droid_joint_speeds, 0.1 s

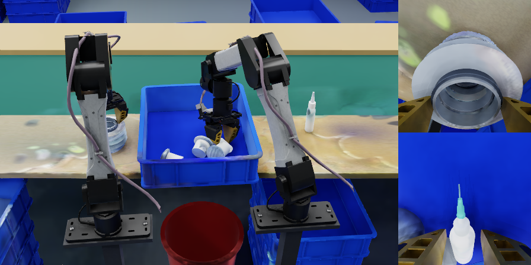R joints 20 128 93 -72 -7 -9, 319 -90 21, -31 3 -95, 45 -88 -17, 35. L joints 4 112 86 -65 0 -22, 363 255 79, -1 0 -100, 44 -90 -1, 68. Camera -766 83 857, 80 -8 -59, -9 -100 0

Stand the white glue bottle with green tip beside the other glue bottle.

[-0.01, -0.01, -0.01, 0.00, 0.00, -0.01, 0.64, 0.00, 0.00, 0.00, 0.00, 0.00, 0.00, 0.30]
